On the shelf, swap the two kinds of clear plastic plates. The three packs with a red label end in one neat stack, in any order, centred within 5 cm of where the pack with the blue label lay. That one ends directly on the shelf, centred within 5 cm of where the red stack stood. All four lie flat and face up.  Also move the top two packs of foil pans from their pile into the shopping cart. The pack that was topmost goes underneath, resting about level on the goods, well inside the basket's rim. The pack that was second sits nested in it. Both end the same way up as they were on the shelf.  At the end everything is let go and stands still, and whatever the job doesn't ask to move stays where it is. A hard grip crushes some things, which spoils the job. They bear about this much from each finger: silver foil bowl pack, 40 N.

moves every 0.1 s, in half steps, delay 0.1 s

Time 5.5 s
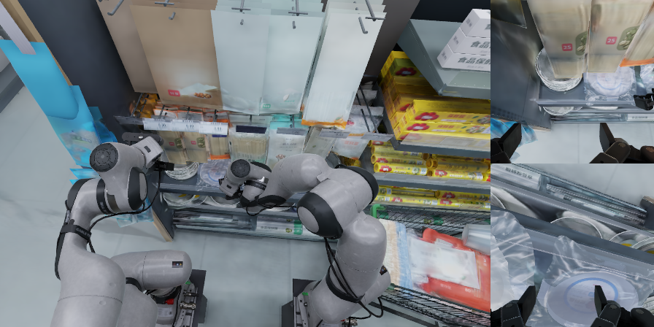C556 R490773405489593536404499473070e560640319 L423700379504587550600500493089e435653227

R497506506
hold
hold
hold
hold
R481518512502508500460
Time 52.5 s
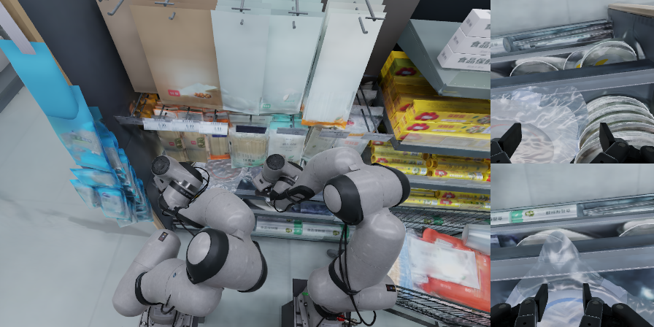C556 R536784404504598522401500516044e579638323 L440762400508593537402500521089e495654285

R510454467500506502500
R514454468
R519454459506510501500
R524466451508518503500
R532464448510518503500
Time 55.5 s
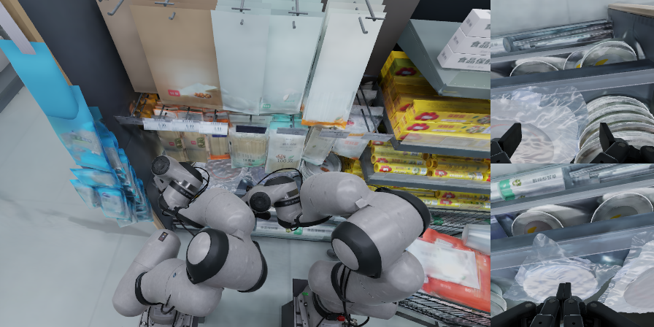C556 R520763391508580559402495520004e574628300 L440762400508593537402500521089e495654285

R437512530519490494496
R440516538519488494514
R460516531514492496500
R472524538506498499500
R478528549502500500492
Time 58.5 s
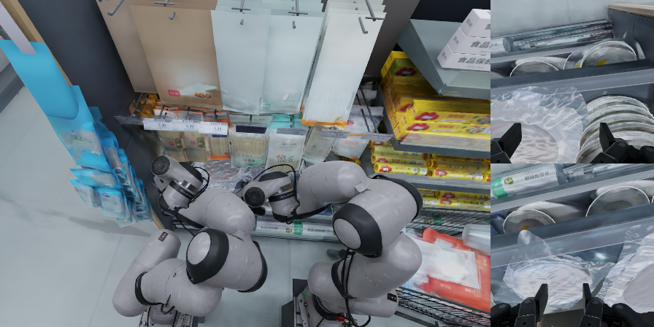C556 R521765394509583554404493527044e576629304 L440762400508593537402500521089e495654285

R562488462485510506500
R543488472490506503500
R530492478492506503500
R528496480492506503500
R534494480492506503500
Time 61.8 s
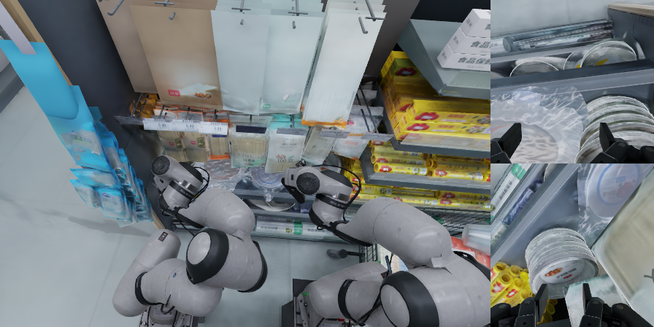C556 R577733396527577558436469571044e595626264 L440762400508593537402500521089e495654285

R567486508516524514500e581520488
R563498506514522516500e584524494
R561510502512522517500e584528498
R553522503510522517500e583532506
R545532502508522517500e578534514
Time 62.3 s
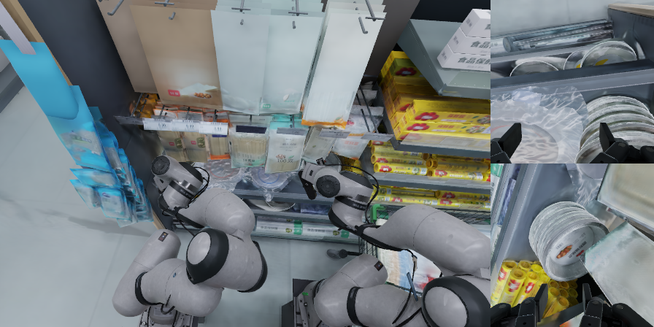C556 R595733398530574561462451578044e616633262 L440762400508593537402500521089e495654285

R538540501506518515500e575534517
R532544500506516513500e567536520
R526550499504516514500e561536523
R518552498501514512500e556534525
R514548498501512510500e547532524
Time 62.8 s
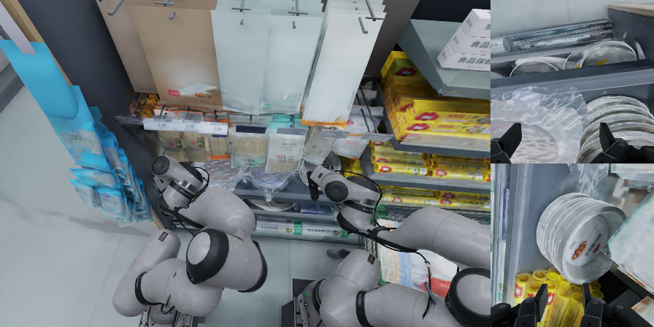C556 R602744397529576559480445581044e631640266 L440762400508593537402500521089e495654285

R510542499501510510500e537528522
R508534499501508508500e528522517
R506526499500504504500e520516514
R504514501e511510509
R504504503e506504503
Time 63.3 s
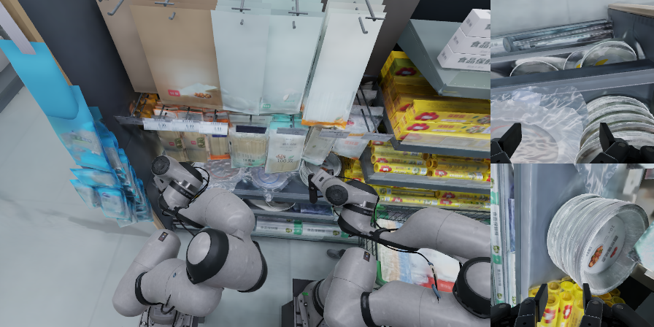C556 R603754395527578556490444582044e639646270 L440762400508593537402500521089e495654285

R504498503
R504496503
R504498503
R504498503
hold
hold
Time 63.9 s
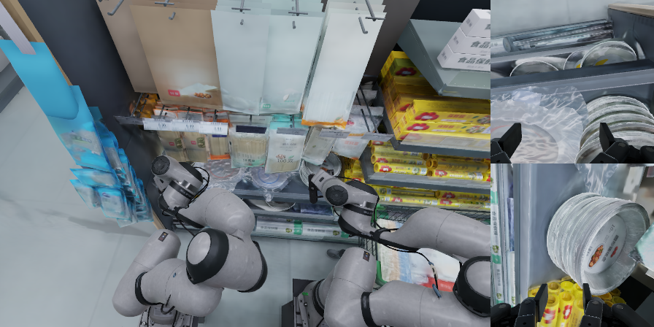C556 R604754396527578557490444582044e640647272 L440762400508593537402500521089e495654285

hold
R499514522
R498528547
R499532555
R500526546
R507524523
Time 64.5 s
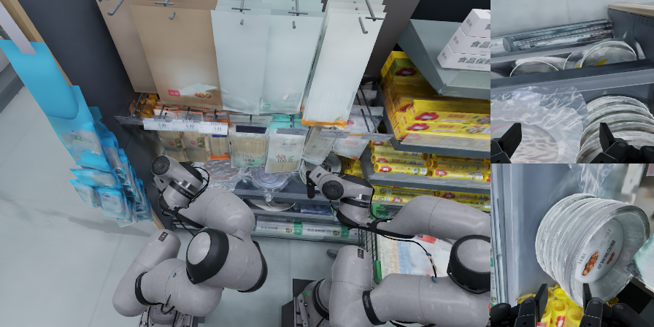C556 R603759404528578557490444582044e640647282 L440762400508593537402500521089e495654285

R510522515
R506518513
R504516516
R503510510
R502502504
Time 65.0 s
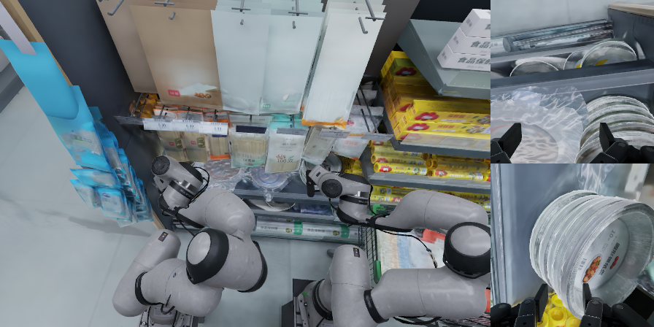C556 R605764408527578557490444582044e641648289 L440762400508593537402500521089e495654285

R502498500502502500460
R500498500502502500460
R500498500500500500460
R500498500500500500469
R502500498500500500478
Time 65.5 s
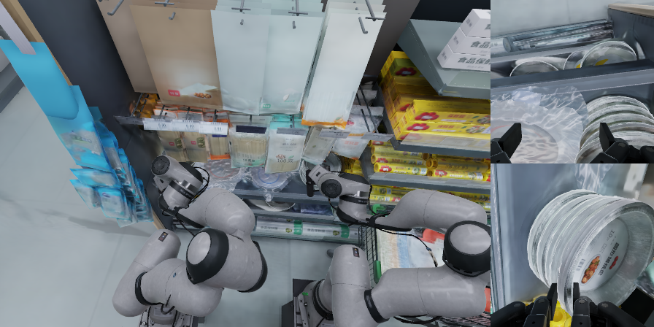C556 R605764408528577557490443582020e642649289 L440762400508593537402500521089e495654285

R500500498500500500480
R500500498500500500480
R500500498500500500480
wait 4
R501476494
R502454488
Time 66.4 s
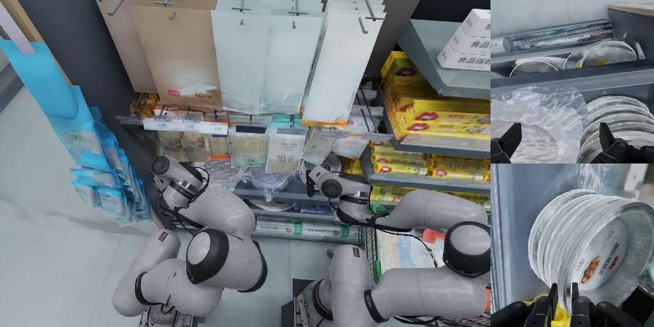C556 R605764408528577557490443582019e641648288 L440762400508593537402500521089e495654285

R504440481
R503442479
R501466490
R500488498
hold
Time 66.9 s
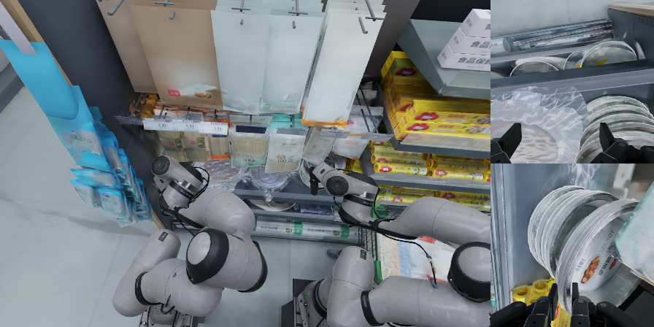C556 R606753404528577557490443582019e638645278 L440762400508593537402500521089e495654285

R499498504
R502496504
hold
hold
hold
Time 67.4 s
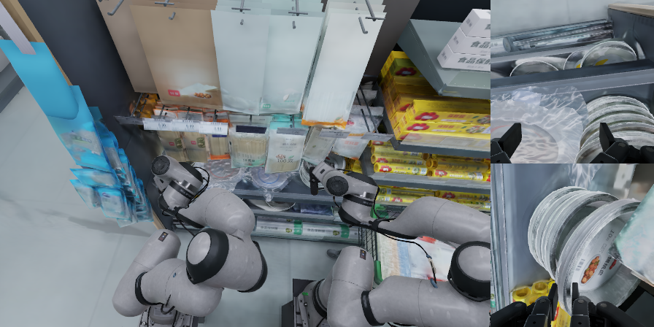C556 R606753404528577557490443582019e638645278 L440762400508593537402500521089e495654285

hold
R487500479500516500490
R476500457498534500490
R465500442498540498490
R469498447498540498490
R474500451500540500490
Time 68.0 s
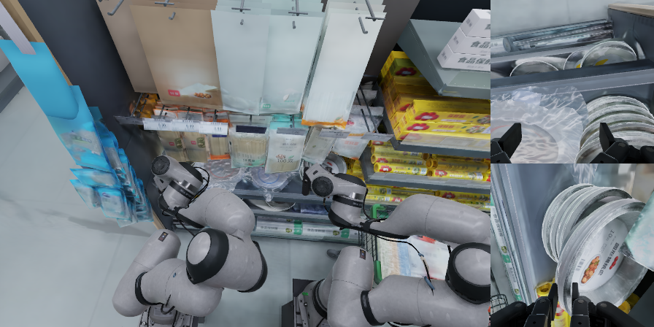C556 R601753395541578548512444582019e634641280 L440762400508593537402500521089e495654285

R471500447498538500490
R469500445498538498490
R471500447498540498490
R471496447498540498490
R471496447498538500490
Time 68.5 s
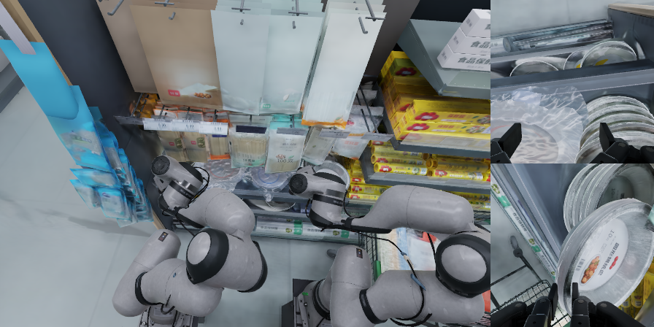C556 R594753382554578531538444574019e627637285 L440762400508593537402500521089e495654285

R480484440496536502490
R488474435496532502490
R493472444496524502490
R497470444496522502490
R500468439497526504490
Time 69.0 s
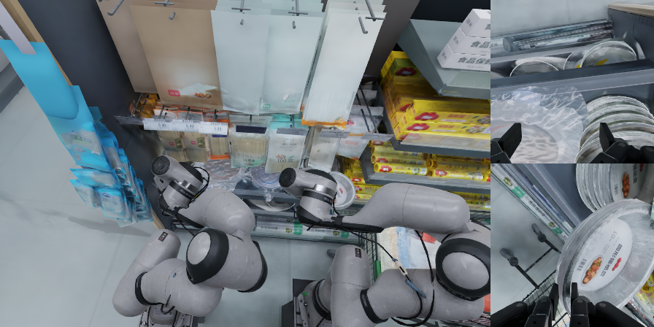C556 R590748368558580513558447562018e626636285 L440762400508593537402500521089e495654285

R500464436495526505490
R515468440495526505490
R531472442496530502490
R527478458498524502490
R538488469498522502490
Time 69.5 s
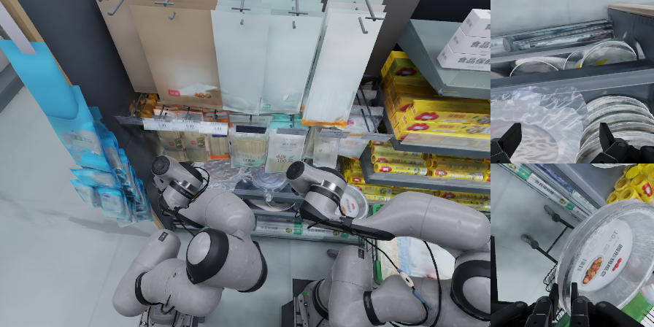C556 R594740353556583496574452547018e633640277 L440762400508593537402500521089e495654285

R553494473500524498490
R558494477500524498490
R558496483500522500490
R563498486500522500490
R571500487500524500490
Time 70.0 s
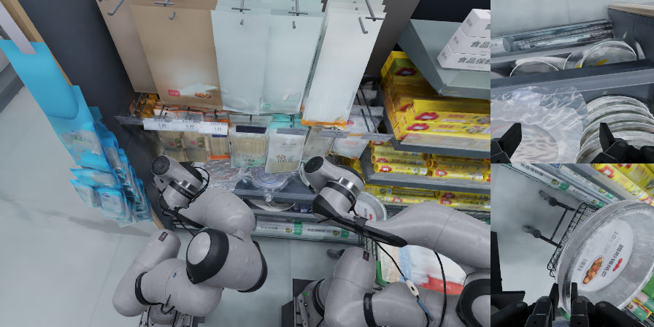C556 R608738347555582484582452531018e636644267 L440762400508593537402500521089e495654285

R543500493500514500490
R541502491500514498490
R551502490500520498490
R575504485498526500490e503510473
R545502492500514502490e506510483
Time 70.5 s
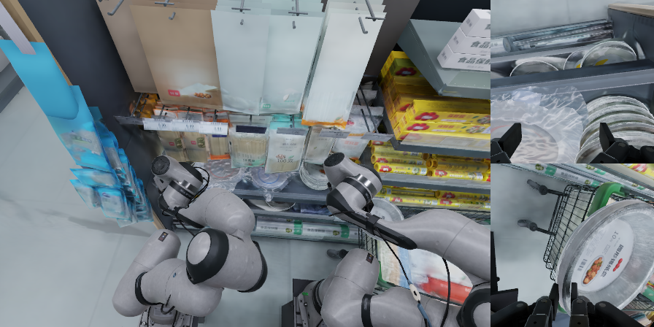C556 R625738343550582473587451512017e637646260 L440762400508593537402500521089e495654285

R537504491500510498490
R551506488500514496490
R574510483500520498490
R545508492500512502490
R537510491
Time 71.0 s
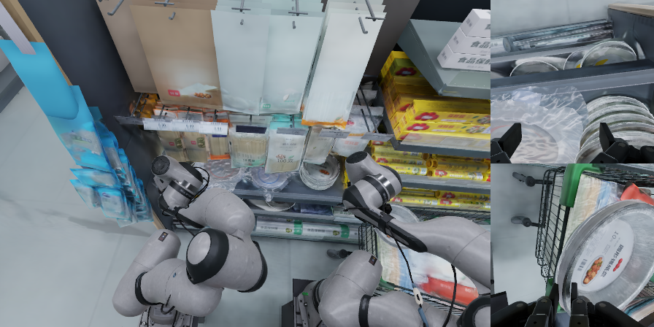C556 R639740340546582467587451501017e637648254 L440762400508593537402500521089e495654285

R549512488500502496490
R572516479500506496490
R543512489
R537512491
R549514488500502498490
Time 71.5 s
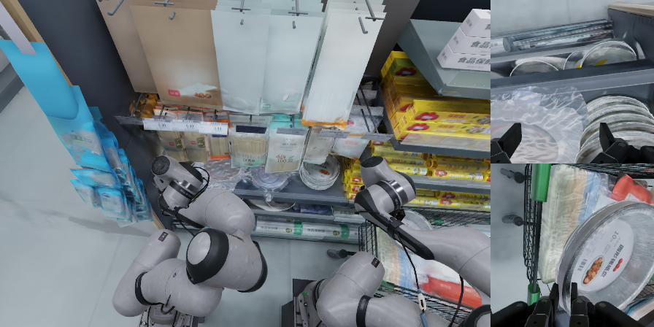C556 R650742337547581466586450500017e637650249 L440762400508593537402500521089e495654285

R572522477500504498490
R545516488
R537514489500502498490
R547516486500504496490
R570524479500506496490
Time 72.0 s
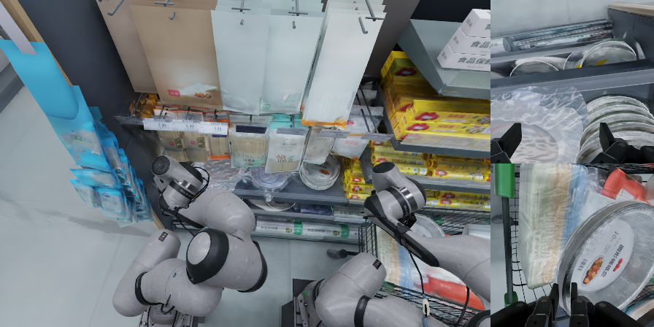C556 R662746333548580464585448497017e636652246 L440762400508593537402500521089e495654285

R545516488
R541514489
R551514488500502498490
R570524479500504498490
R545516488
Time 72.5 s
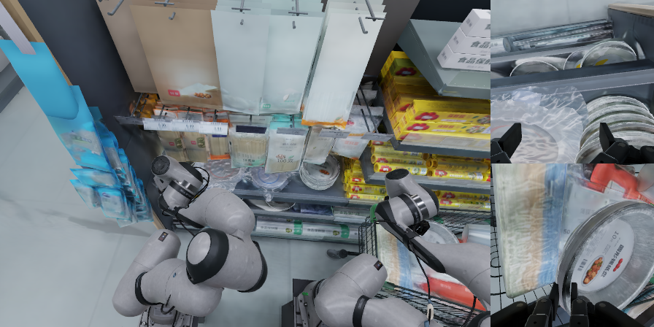C556 R677751328548580463584447494017e636653243 L440762400508593537402500521089e495654285

R539514491500502498490
R551514486500504496490
R572524479500506496490e503496510
R543516489
R541512491
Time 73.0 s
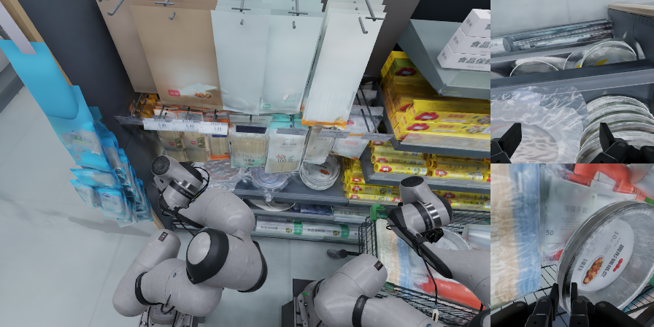C556 R690755324548579461583445491017e637655243 L440762400508593537402500521089e495654285

R551514488498502498490
R572524479500504498490
R545516490
R539512493500502498490
R551514488498504496490
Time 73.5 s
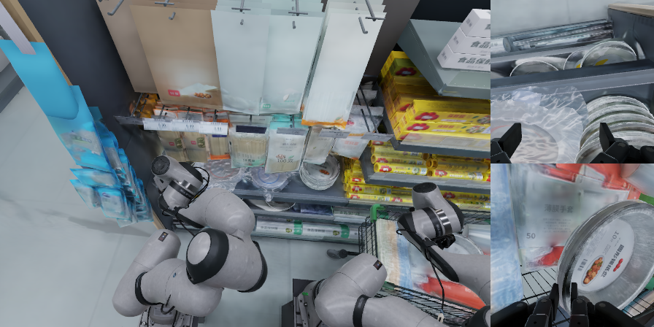C556 R702759320548578460582444490017e639656243 L440762400508593537402500521089e495654285

R572522479500506496490
R543516493
R541512491
R553514485500502498490
R568520481500504498490
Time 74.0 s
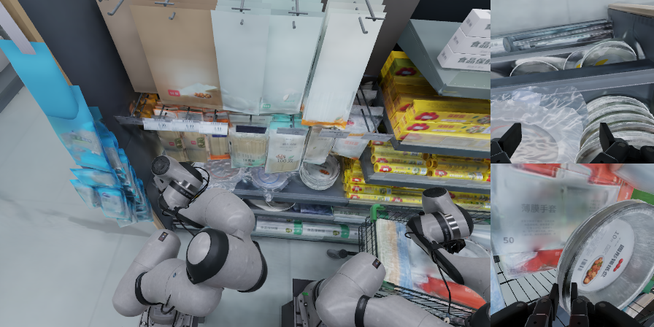C556 R715763316548577458581443488017e642659244 L440762400508593537402500521089e495654285

R545518490
R532510496500502498490
R532506494
R535508492500502498490
R528510495
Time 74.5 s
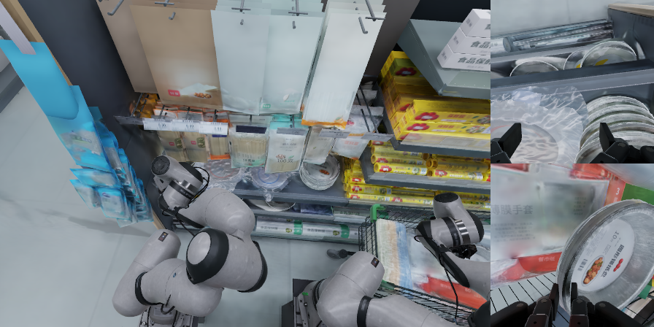C556 R726767313548576457580442485017e645663245 L440762400508593537402500521089e495654285

R520506498500502498490
R518502498
R518502498
R516504498
R516504498
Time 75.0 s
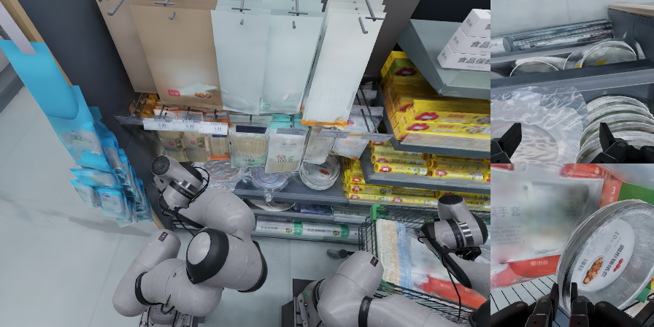C556 R731768311548576456580441485017e647665246 L440762400508593537402500521089e495654285

R516504498
R510500501
R504500501
hold
hold
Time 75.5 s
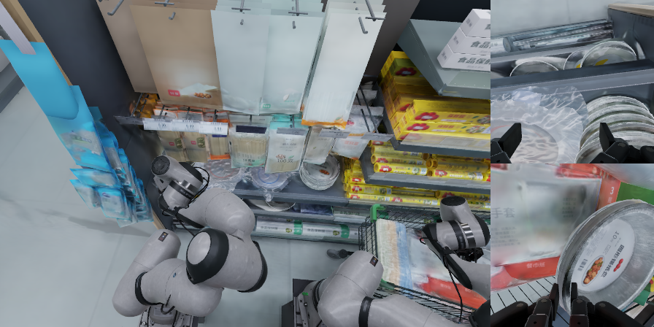C556 R733769311548576456580441485017e648667246 L440762400508593537402500521089e495654285

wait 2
R519520494506500503490
R535542488511500507490
R531536488509498507490
R523530493507498505490
R518522500507498505490
R522530495509498505490
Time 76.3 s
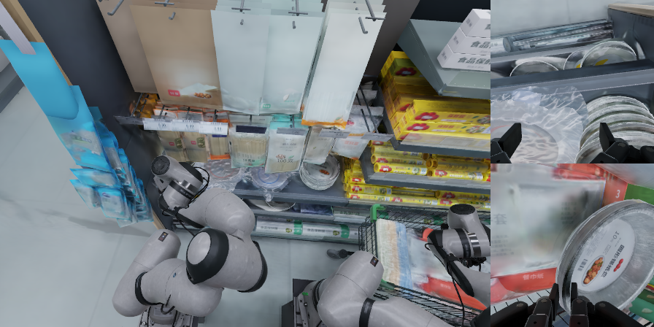C556 R739776309545581462582446482017e650672243 L440762400508593537402500521089e495654285

R513534494506500503490
R504524500
R502518504
R502512504
R502512502
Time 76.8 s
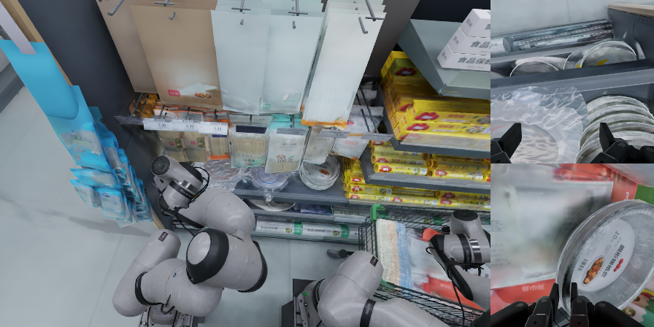C556 R741783308543583464583448480017e651676242 L440762400508593537402500521089e495654285

R502512500
R502514502
R502516502
R502514502
R502508502
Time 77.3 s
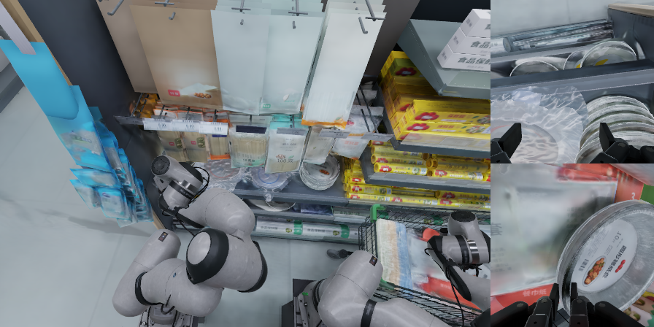C556 R741786308543583464583448480017e652678243 L440762400508593537402500521089e495654285

R502504502
R500502502500500500530
R500502500500500500530
R500502500500500500530
R500502500500500502520
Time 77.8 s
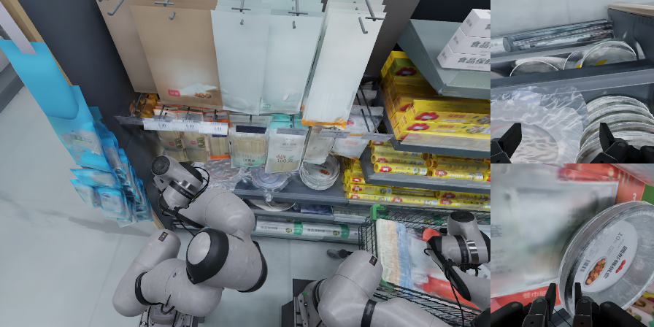C556 R742787308543583464583448480030e652679243 L440762400508593537402500521089e495654285

R500500500500500502511
hold
hold
hold
hold
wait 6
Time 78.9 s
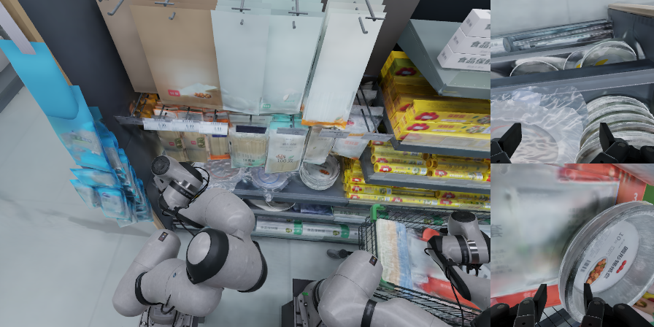C556 R742787308543583464583449480046e652678243 L440762400508593537402500521089e495654285

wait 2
R482472514
R465442529
R437426542502494502500
R423436546507488505500
R415448545511484509500
R419446544511484509500
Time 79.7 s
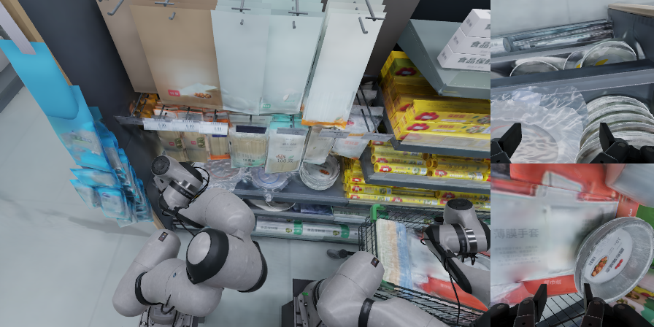C556 R729773318542585470586451484046e647670242 L440762400508593537402500521089e495654285

R420442550509486507500
R416442553509486507500
R418442551509486509500
R419442546509486509500
R419442548509486507500
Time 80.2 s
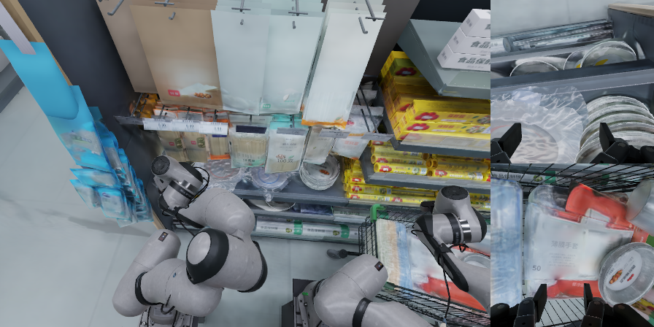C556 R707758332539591484591459492046e640664236 L440762400508593537402500521089e495654285

R416444551509486507500
R429454541507488507500
R444462533507490507500
R450468532507490505500
R466480520504494503500e496496499
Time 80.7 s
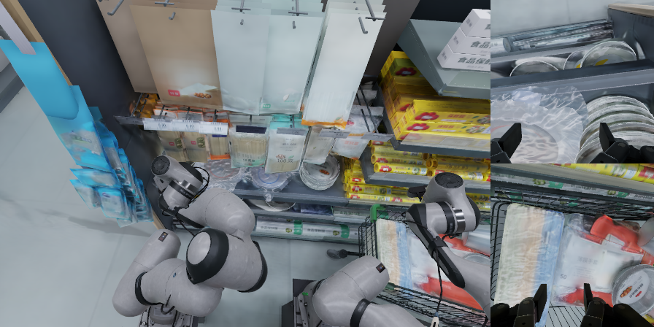C556 R689746344535594494594465500046e636662233 L440762400508593537402500521089e495654285

R464484519502496504500e496494500
R455482528505494505500
R438474540507490505500
R464484521504494501500
R468490518504490500500
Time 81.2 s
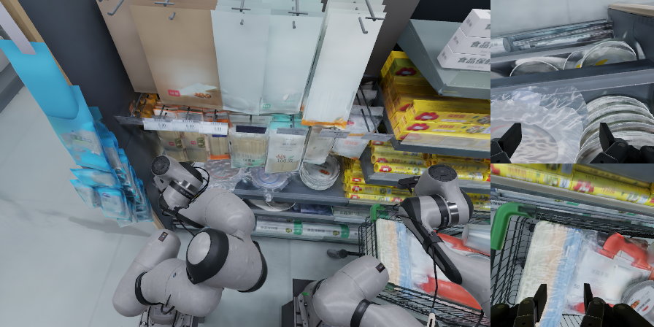C556 R676740351531595500595469506046e636662234 L440762400508593537402500521089e495654285

R455490528506484497500
R436486538505482495500
R440492538503482494500
R442496539505478493500
R440500538505478491500
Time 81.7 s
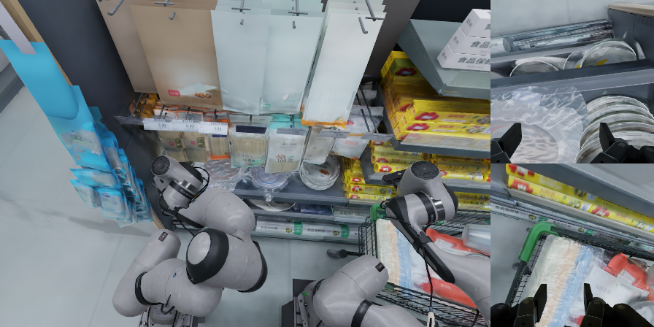C556 R664738359534594508592465519046e637662234 L440762400508593537402500521089e495654285

R466500520503488496500
R467500522503488496500
R458502532505482493500
R433508541505478491500
R459506523503488496500
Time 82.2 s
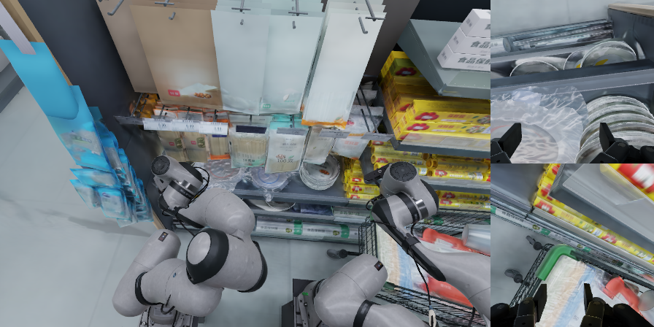C556 R651739366537592517585460534046e639662237 L440762400508593537402500521089e495654285

R467502526503488496500
R458502532503482494500
R435508540505478491500
R459504527503488494500
R465504527503488496500
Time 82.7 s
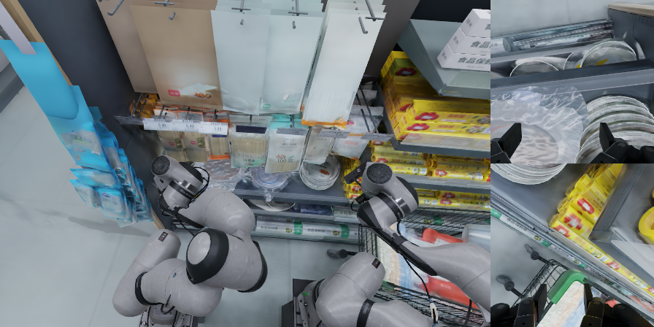C556 R637741374538589525577455545046e642660243 L440762400508593537402500521089e495654285

R455504530505482495500
R435508540505476493500
R461508525503488496500
R467508526503488496500
R458508532505478493500
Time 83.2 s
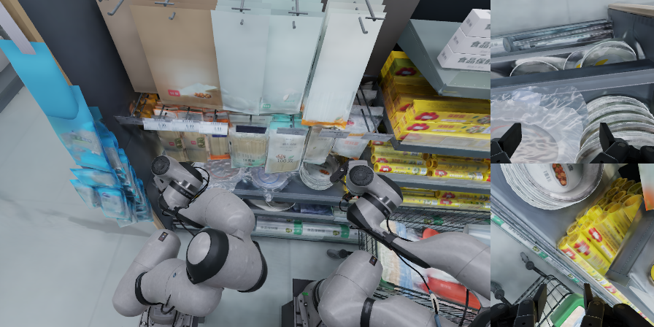C556 R626742381538586533566450555046e644657252 L440762400508593537402500521089e495654285

R444512533505476493500
R448516533501476490500
R448516537498474486500
R461514527499482490500
R463516527499480488500
